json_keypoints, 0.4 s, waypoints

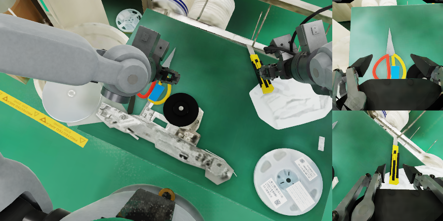R 554 -151 56, 33 26 -91, 61 -79 0, 46. L 453 132 54, 49 -5 -87, -10 -99 1, 98. Camera 125 -8 780, 28 11 -95, 35 -94 0
{"right": {"points": [513.9, -181.2, 165.4, 533.7, -124.3, 56.4, 574.2, -176.8, 56.5]}, "left": {"points": [393.7, 138.5, 157.7, 446.8, 73.4, 53.8, 458.8, 190.4, 53.2]}}

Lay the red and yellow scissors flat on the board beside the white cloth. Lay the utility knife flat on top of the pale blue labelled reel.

{"right": {"points": [528.0, -173.2, 135.6, 544.0, -123.7, 23.0, 580.0, -175.4, 22.9]}, "left": {"points": [404.3, 138.1, 111.1, 457.3, 72.6, 7.2, 469.4, 190.3, 6.5]}}
